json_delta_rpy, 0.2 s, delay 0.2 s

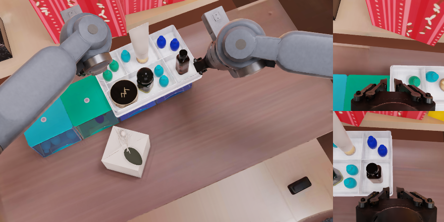R 533 -127 163, 36 6 -93, 17 -99 0, 15. L 607 149 161, 30 6 -95, 17 -99 -1, 16. Camera 114 98 1044, 34 -11 -93, -29 -96 0

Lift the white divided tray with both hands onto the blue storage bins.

{"right": {"position": {"x": -3.3, "y": -16.6, "z": 20.5}, "rotation": {"roll": -0.3, "pitch": 0.3, "yaw": -0.4}, "grip": 0.64}, "left": {"position": {"x": -7.8, "y": 15.4, "z": 21.1}, "rotation": {"roll": 0.0, "pitch": -0.1, "yaw": 0.5}, "grip": 0.64}}
